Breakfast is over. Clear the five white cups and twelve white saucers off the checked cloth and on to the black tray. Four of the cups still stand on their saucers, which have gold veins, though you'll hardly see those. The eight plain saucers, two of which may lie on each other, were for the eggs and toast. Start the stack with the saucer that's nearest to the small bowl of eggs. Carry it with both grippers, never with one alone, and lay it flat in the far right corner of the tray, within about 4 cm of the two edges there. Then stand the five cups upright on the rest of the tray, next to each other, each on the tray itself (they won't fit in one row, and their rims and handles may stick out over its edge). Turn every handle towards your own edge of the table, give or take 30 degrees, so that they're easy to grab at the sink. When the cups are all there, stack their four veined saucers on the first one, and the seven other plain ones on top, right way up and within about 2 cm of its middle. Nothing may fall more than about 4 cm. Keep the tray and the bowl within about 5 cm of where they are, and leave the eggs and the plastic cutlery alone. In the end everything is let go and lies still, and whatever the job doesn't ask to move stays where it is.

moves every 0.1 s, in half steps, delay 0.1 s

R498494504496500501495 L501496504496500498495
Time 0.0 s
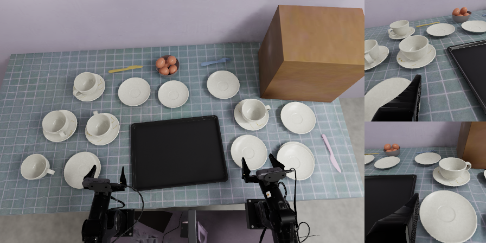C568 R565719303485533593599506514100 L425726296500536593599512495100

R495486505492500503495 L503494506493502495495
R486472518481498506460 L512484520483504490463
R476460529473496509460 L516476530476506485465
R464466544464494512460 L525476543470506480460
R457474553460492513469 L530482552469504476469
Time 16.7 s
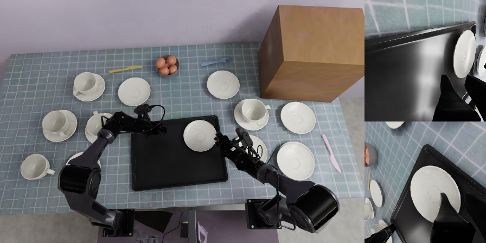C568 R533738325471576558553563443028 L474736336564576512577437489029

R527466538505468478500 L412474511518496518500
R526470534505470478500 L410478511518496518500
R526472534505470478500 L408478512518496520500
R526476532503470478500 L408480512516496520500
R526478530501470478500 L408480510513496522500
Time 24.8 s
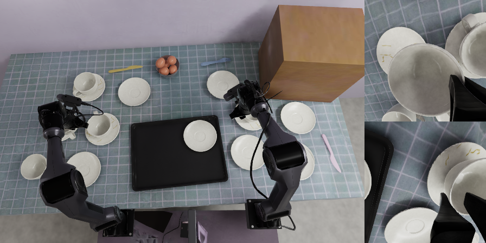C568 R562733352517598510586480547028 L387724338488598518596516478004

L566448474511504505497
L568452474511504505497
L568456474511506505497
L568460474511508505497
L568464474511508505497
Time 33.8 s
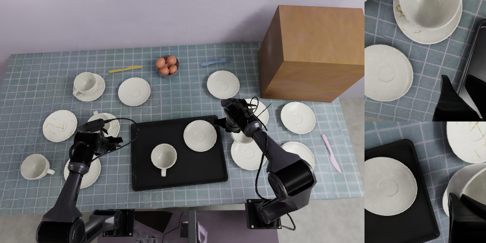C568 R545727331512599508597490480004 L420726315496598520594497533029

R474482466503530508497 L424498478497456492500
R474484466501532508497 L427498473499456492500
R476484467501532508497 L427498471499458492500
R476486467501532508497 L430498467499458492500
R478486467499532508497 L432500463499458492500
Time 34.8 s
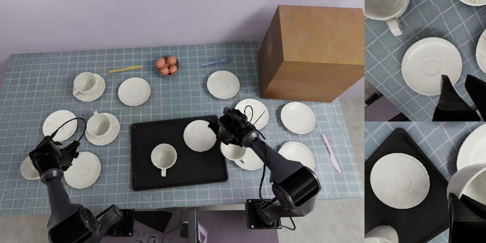C568 R536727321505600504580498440004 L387727302490598515553493584029

R480492469495532505497 L449510445502454486500
R478494469493530505497 L446512447502454484500
R478494469493530505497 L444512452502456484500
R480498467492530503497 L438510466504460486500
R480500465490532503497 L432510477506464487500
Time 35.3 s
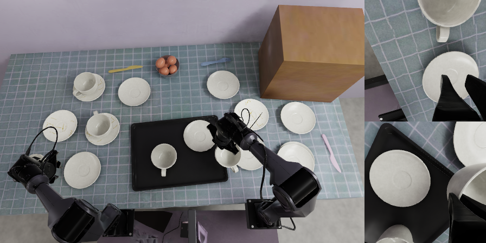C568 R532728316502600500565499424004 L373729291491599513521489597029

R478502465490530501497 L429512487508470487500
R478506463488530500497 L427514491507472489500
R478510463486528498497 L432514495509476489500
R482512465486524496497 L440514496507480491500
R486510470488518497497 L454512498507486491500
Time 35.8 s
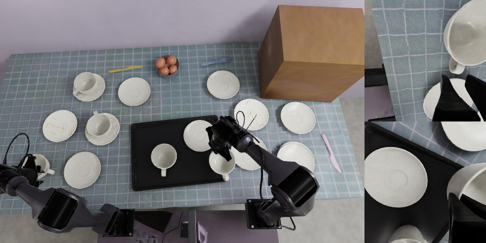C568 R528730311501600495547495412004 L356731287493599515498485599029

R489506474490512497497 L464510501507490493500
R491502477492510497497 L471510502507492493500
R493500479492508497497 L477510503505494495500
R492500481492506497497 L482508502505496495500
R494500483494504497497 L486506502505496495500
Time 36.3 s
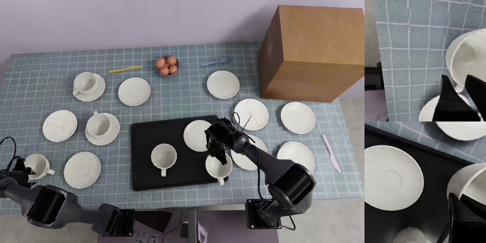C568 R526732308502600491539491409004 L348734286494598517490483598029

R496498483494502497497 L489506505505496495500
R496496483494502497497 L491506505505498495500
R496498483494504497497 L491506505505498495500
R496498483494504497497 L492506503505498495500
R498496486494502497497 L496504503503498494500
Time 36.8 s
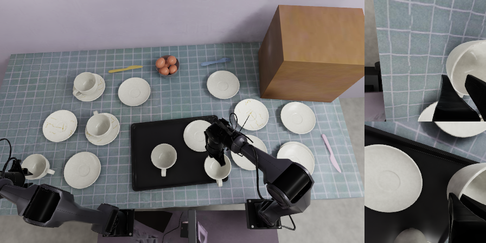C568 R525733307503599490537489408004 L345735286494598518487482597029

R498496486 L501502506
R498494488 L503502506
R500494488 L505502505
R500492488 L505500505
R499494490 L507500505
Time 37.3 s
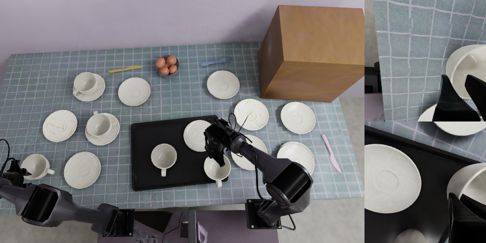C568 R525734307503599489536488408004 L343735286494598518486481597029

R499494494 L505500505
R498494498 L503500504
R498496500
hold
hold
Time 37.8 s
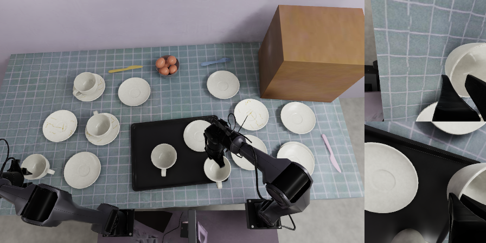C568 R525733306504599487536487408004 L344735286496598519485481597029

hold
R502506498498500500497 L502508502
R502516496496500498497 L501514504
R502530496493500495497 L501526506
R505544495491500493497 L501538508
R505548495493500493497 L499540510
R504546499497500496497 L499538510
R502540500 L497530508
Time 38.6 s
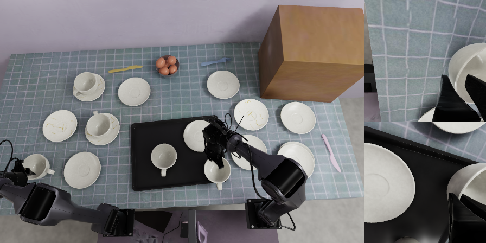C568 R525738304507598483535481408004 L345740287498598519485481597029

R500534502 L497526508
R500526502 L497516506
R500518502 L497510506
R502514502500498500516 L498506504502502502471
R502516502500498500516 L498506504502502502471
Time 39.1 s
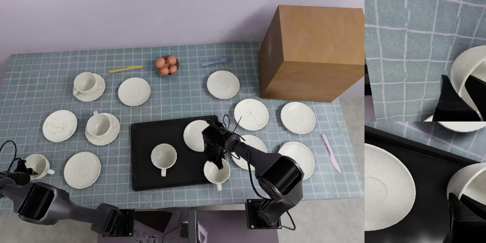C568 R525741304508598482535481408006 L345744288497598519484481597022

R499506504500498500511 L498506504502502502485
R499496506 L500506500500500502495
R499468510505500505500 L500506500500500502495
R498444514509500507500 L500506498500500502495
R521442525508498519509 L500494498
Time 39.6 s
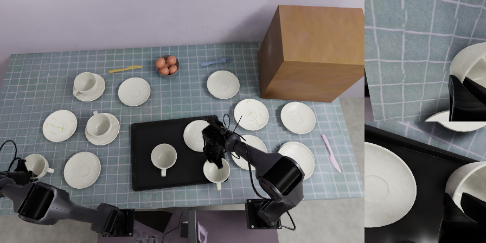C568 R525739305506598483535482408019 L344744288497598520485480597006

R542454532504494529509 L500482500
R560476538502492533508 L504454499
R566492535500490532505 L506426499
R560500534504492533500 L526412499
R556504535508492531500 L546408500501500506495
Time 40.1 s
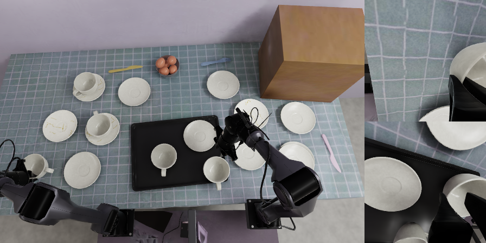C568 R534731311488598484540490409031 L345740288498598519485481597006

R552504535513494528500 L567424498501500506495
R548506536515496526500 L579442498
R546506534515496522500 L585458501
R546508534518498520500 L584466503500502502495
R546508532518498518500 L583470511502506502495
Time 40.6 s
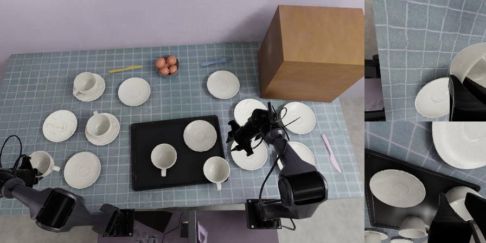C568 R544731317469594488544503410031 L359730288497598519486481597006

R546510532520498517500 L583472517501510504495
R546512532522498517500 L582476524501514504495
R546514532522498515500 L579478530502518502495
R548516532523498513500 L579480532502522502495
R549516530523500511500 L579482532502524502495
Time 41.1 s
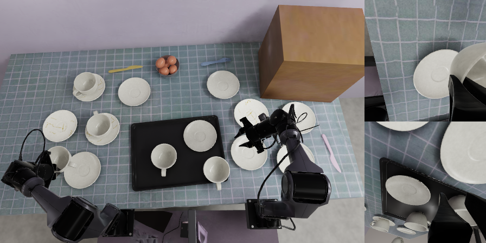C568 R553731322457590499544520412031 L377728292499598519496481598006

R551518531523500509500 L579484530500526502495
R551518531523500509500 L579486528500528502495
R551518531525498507500 L582488523502530502495
R551518529526498505500 L582488519502532502495
R553520529528500504500 L583488513502532502495
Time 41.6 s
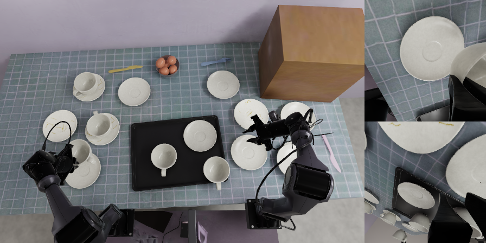C568 R561732327449585512542537417031 L394728299503598519517481597006

R553520529528500504500 L582488508502534502495
R553522529528500502500 L583490500504534502495
R553522527526498499500 L583490496504536502495
R553522527527498495500 L582492490504538502495
R553522527527500495500 L580492488504538501495
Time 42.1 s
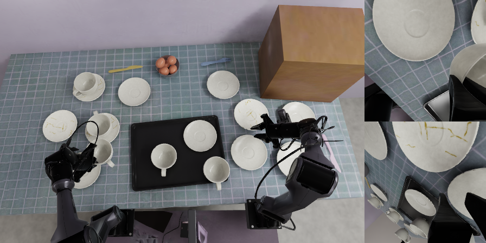C568 R570734333445579527542554427031 L412728300508598517542481589006

R553524525527500493500 L579494480504538501495
R555526525527500493500 L578494476504540501495
R554526523525498491500 L576496469504542501495
R554528523526498489500 L575496465504544501495
R550528520522498489500 L567498462502542500495
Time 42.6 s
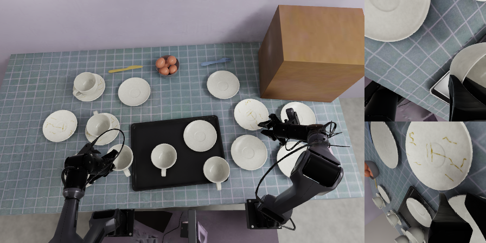C568 R579737338446574540545566439031 L429730295514598514567480572006

R546526518517500490500 L555500463502536502495
R539522513513500492500 L540498469504528502495
R533518512511500491500 L530498474504522501495
R529516510509502491500 L523498479504518501495
R525516507507502493500 L518496482504516501495
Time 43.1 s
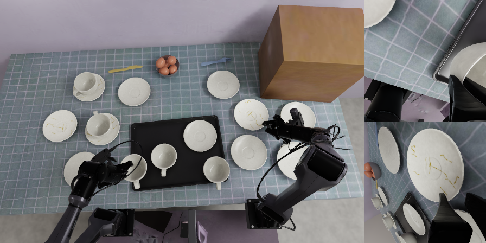C568 R584740341447571546548570448031 L439732287516598510582481553006

R524514505505502495500 L514496486504512501495
R522514505503502494500 L511494489504510499495
R520512505503502494500 L509492495504508499495
R520512505503502494500 L509492495506508499495
R520512503503504494500 L511494493506508499495
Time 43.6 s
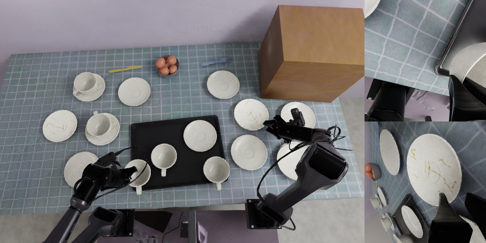C568 R585741342447570548549571450031 L442734284517598507587482546006

R520512503503504494500 L511494493504508499495
R518512502501504494500 L506492499506504499495
R516512500 L503490504506502499495
R514512500 L501488508506500499495
R514512500 L501488508506500499495
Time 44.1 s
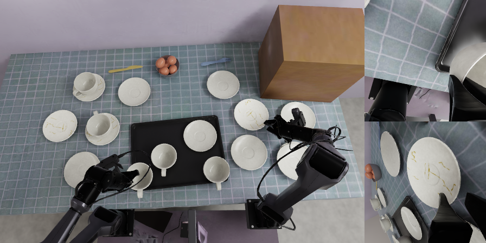C568 R586742342448570549550571451031 L443734282517598506589482542006

R512510500 L501488508506500499495
R508506499 L501488510506500499495
R504502499 L501488508506498499495
L501490508
L501492506
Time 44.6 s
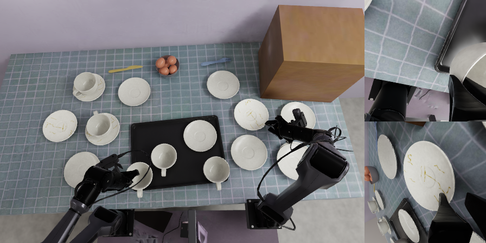C568 R588743342450571550551570450031 L443734282517598508589481542006

L501496504
hold
hold
hold
L502508500
L504516502
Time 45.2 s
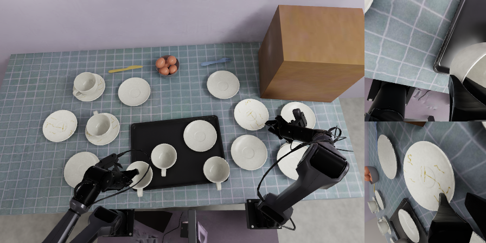C568 R588743342450571550551570450031 L444733283518598509589480542006

L506530503
L506544501
L504548499
L502548498
L501540496
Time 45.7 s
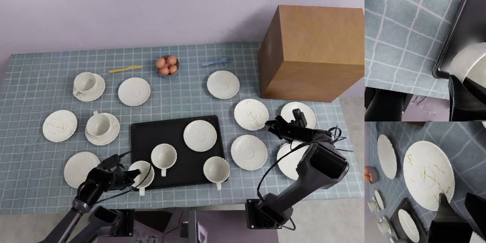C568 R588743342450571550551570450031 L445738284518598511588479542006

L499532496
L499522496
L499516496
L499512496496502501515
L497512494496502501515
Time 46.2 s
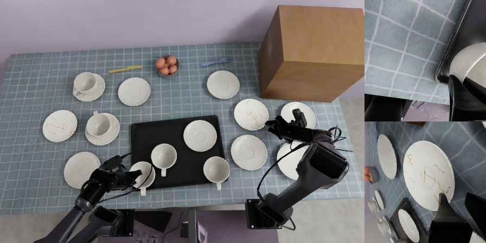C568 R588743342450571550551570450031 L445742284518598512588478542007

L495500491494500501510
L493490489494500501500
L487464488494502503500
L482442486493504505500
L473446505498518512505
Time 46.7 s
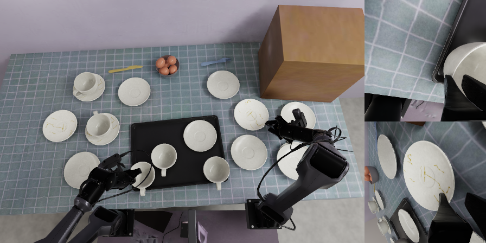C568 R588743342450571550551570450031 L445738285519597513588478541019

L465460524506530519505
L459478537507538523508
L457488541507542527506
L455494541502544529500
L455496541502544529500
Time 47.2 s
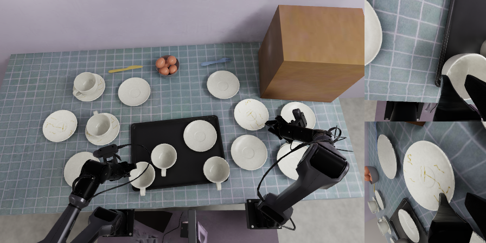C568 R588743342450571550551570450031 L439729293512598518597485521028

L455498539500544528500
L455500537498544530500
L457502537496544530500
L457502537496542530500
L457502537494542528500
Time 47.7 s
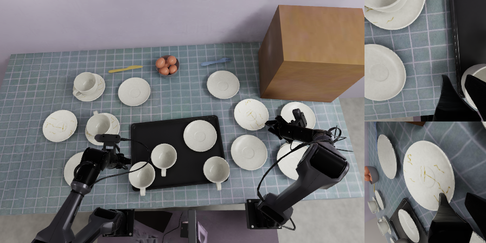C568 R588743342450571550551570450031 L431727303499598519600503491029

L457504535492542527500
L459506535491544527500
L461506533491544527500
L462508531491544525500
L462508529489542525500
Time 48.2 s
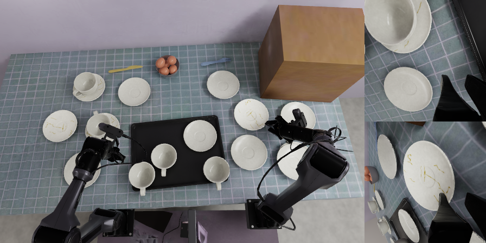C568 R588743342450571550551570450031 L424727311488597519590519461029

L462510527487542525500
L464512526487542525500
L465512524485542524500
L465514524483542524500
L464514526481542524500
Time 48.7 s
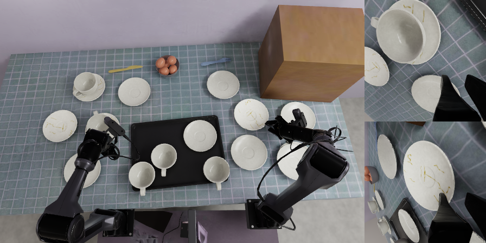C568 R588743342450571550551570450031 L417728317478596517571528435029

L466516528481542524500
L466516530481542524500
L466518530479540524500
L473514519484528516500
L476514515484524514500
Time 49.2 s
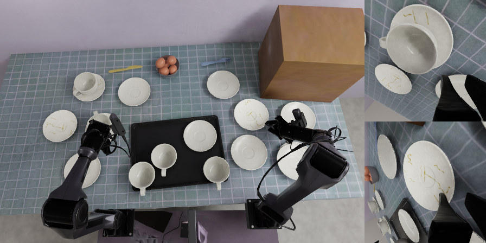C568 R588743342450571550551570450031 L412730324469594515545528415029

L476514515486524514500
L478514515486522512500
L480514512486520512500
L481514510487516510500
L483514508487516510500
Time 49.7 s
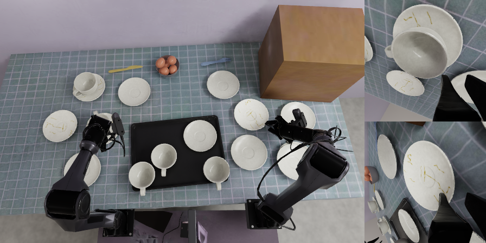C568 R588743342450571550551570450031 L408731328464592514529525408029

L483512506487514508500
L483512506489514509500
L483512506489512509500
L488510500491508507500
L490508497493504505500
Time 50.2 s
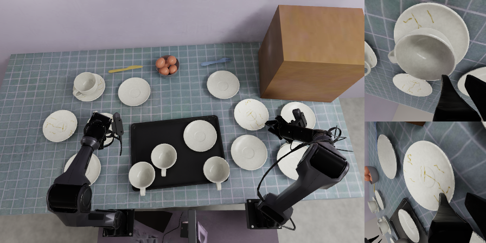C568 R588743342450571550551570450031 L406732331462591513519522404029

L493508495494502503500
L493508493494500503500
L493508493
L493508493
L495506493
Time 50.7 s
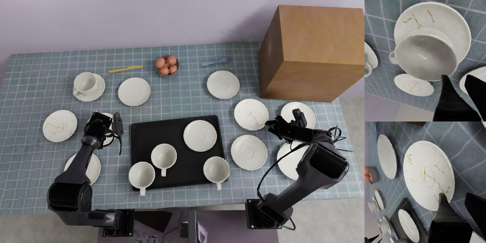C568 R588743342450571550551570450031 L406732331461591513518521404029

L497504494
L497502496
L499502496
L499502496
L499502496
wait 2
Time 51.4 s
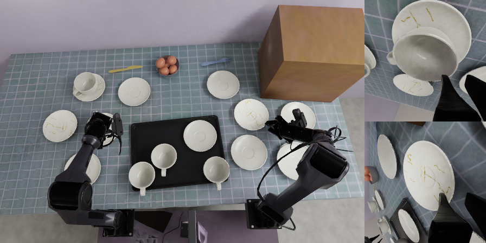C568 R588743342450571550551570450031 L405733331460591511518520404029

hold
L498516500
L496530501
L497540506
L500540512
L502534514
L502530514
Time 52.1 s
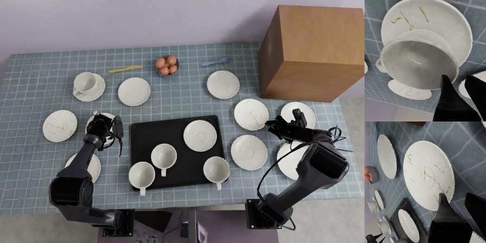C568 R588743342450571550551570450031 L404739330459591508518517403029

L502522512
L503514510
L503508508
L503504506
L503504506502500498471
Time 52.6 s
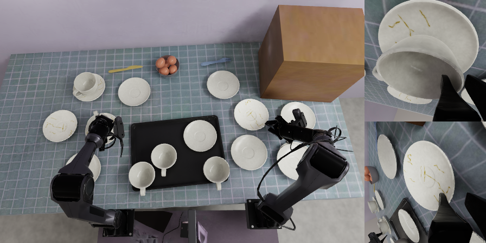C568 R588743342450571550551570450031 L404742331459591509518517403029

L503502506502500498471
L503502506502500498486
L504506502
L504508499
L504508499
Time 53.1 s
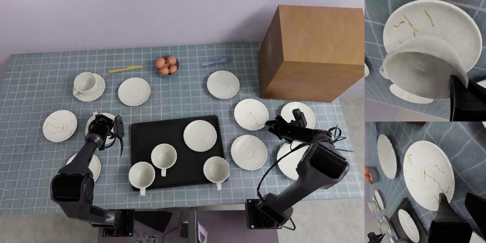C568 R588743342450571550551570450031 L404742332459591510517519403004

L504506499
L502506498
L502504498
L502500498
L502466498
L502432498500500500497
L508404499506504499497
L514378502514506502497
L530370502526514501497
L545376498532518502497
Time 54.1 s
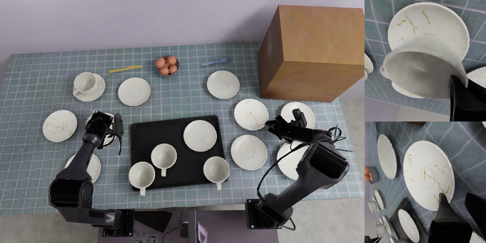C568 R588743342450571550551570450031 L406732331461591510515517403004

L568384490537524497497
L585390483541526495497
L585404481539522491497
L579418482536516488497
L569426483532512488497
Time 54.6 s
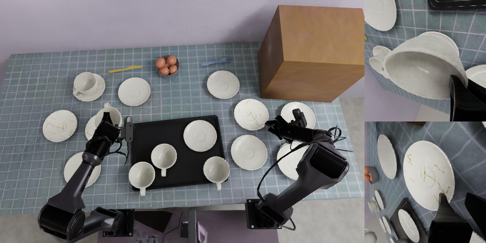C568 R588743342450571550551570450031 L423716328469589534500535406004

L569432485530510484497
L571434483529506479497
L569438483529504477497
L571440483528494469497
L565444484525488465497
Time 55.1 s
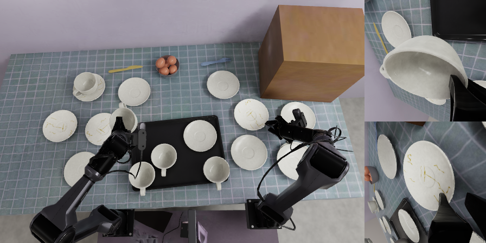C568 R588743342450571550551570450031 L440710324482586547497547412004

L546450490520488470497
L535454492516480468497
L535456492515474464497
L525458495512478469497
L519460496510476467497
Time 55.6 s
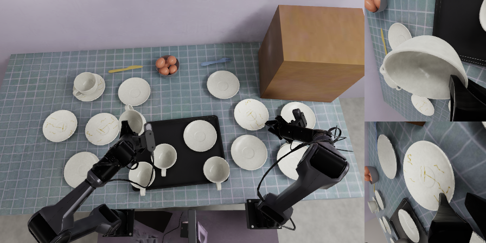C568 R588743342450571550551570450031 L449708321491586550516550415004

L517464496509470465497
L517466494507464463497
L517466494505462460497
L515466496503462460497
L513468496503460462497
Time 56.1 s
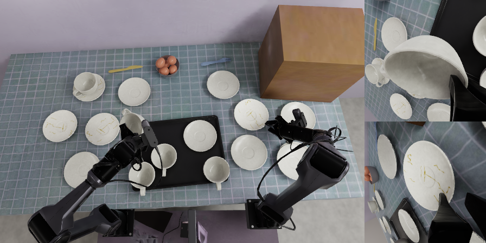C568 R588743342450571550551570450031 L453709318497589546543543420004

L510468497501458462497
L508468499501458464497
L508470499501458464497
L508470499500458466497
L506470503503472474497
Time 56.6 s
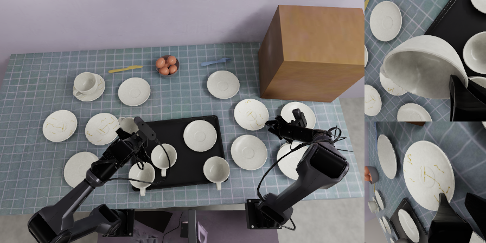C568 R588743342450571550551570450031 L455710316503591540571527435004

L503468506506484485497
L501466508509494491497
L501464510511496493497
L499464510511498493497
L499466510511498493497
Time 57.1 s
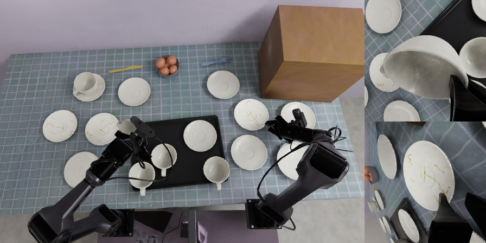C568 R588743342450571550551570450031 L456710315505592539578521441004

L499470508509500495497
L498478504506500497497
L498486502
L496494499
hold
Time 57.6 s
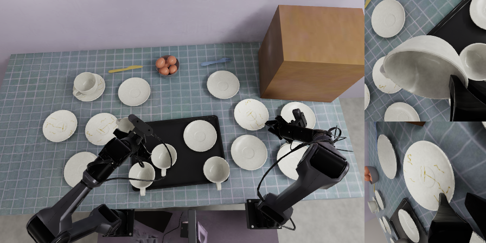C568 R588743342450571550551570450031 L456706316507590542579520443004

hold
hold
L502502498495488491497
L507504495492474483497
L509506493487464474497
L513508492486460470497
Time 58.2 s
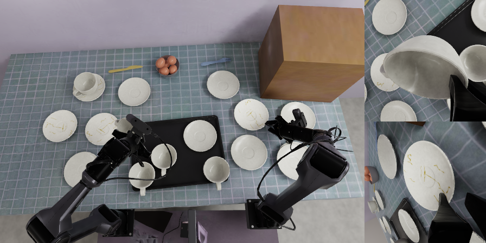C568 R588743342450571550551570450031 L456706316508591542584516448004

L515508490484460470497
L515508492484458470497
L517506492483458472497
L517506494483458472497
L517506494483460472497
